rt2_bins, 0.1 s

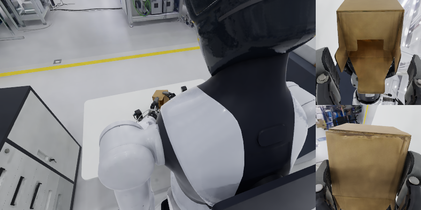R 470 -24 165, 76 58 -30, -26 -15 -95, 88. L 420 27 173, 80 -57 -20, 31 11 94, 98. Camera -165 216 888, 62 -19 -76, -30 -96 0

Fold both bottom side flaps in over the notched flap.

0 128 128 128 128 128 128 73 129 128 128 128 128 127 121
